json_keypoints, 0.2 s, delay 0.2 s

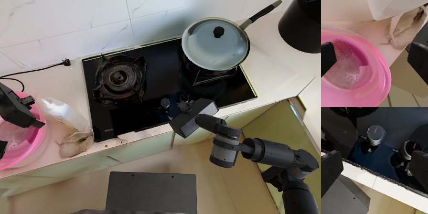R 431 -127 110, 47 39 -79, 65 -76 1, 78. L 370 413 185, -2 -1 -100, -67 -74 3, 86. Camera 159 -76 832, 37 3 -93, 3 -100 -2
{"right": {"points": [375.2, -173.8, 205.5, 399.6, -90.3, 109.5, 463.3, -164.6, 111.0]}, "left": {"points": [373.1, 414.6, 304.6, 334.7, 373.6, 186.0, 405.5, 452.4, 183.2]}}

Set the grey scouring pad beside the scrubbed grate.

{"right": {"points": [389.7, -192.2, 198.3, 411.3, -110.1, 100.4, 475.6, -183.7, 101.7]}, "left": {"points": [373.2, 414.5, 304.7, 334.7, 373.5, 186.1, 405.5, 452.3, 183.3]}}
